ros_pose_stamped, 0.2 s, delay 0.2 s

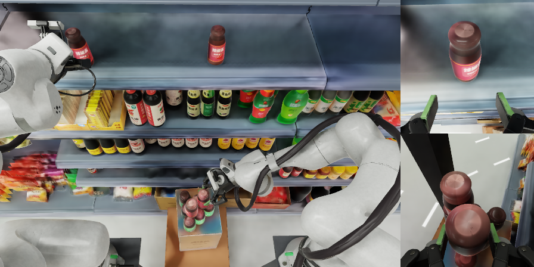R 283 -16 -181, -30 72 -62, 93 38 0, 56. L 514 398 405, 76 0 -65, 0 -100 1, 80. Camera -119 24 1025, 52 -2 -85, -1 -100 2
right_pose: {position: {x: 0.2829, y: -0.0160, z: -0.1809}, orientation: {x: -0.504, y: -0.747, z: -0.240, w: 0.361}}
right_gripper: {position: 0.0562}
left_pose: {position: {x: 0.5138, y: 0.3979, z: 0.4050}, orientation: {x: 0.909, y: 0.003, z: 0.417, w: 0.002}}
left_gripper: {position: 0.0800}

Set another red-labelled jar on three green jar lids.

right_pose: {position: {x: 0.2810, y: -0.0112, z: -0.1905}, orientation: {x: -0.504, y: -0.748, z: -0.239, w: 0.360}}
right_gripper: {position: 0.0397}
left_pose: {position: {x: 0.5600, y: 0.3989, z: 0.4038}, orientation: {x: 0.909, y: 0.003, z: 0.417, w: 0.001}}
